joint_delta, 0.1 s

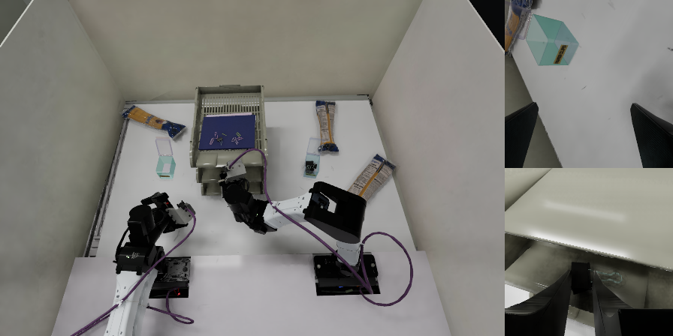R joints 68 108 51 45 48 14, 286 83 145, 94 33 -13, 32 -94 -10, 18. L joints -6 0 5 -32 8 62, 208 294 89, 86 -22 -46, -51 -42 -75, 85. Camera -169 -6 968, 50 0 -86, -2 -100 -1

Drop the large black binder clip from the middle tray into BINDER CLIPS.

R540440465481544512495
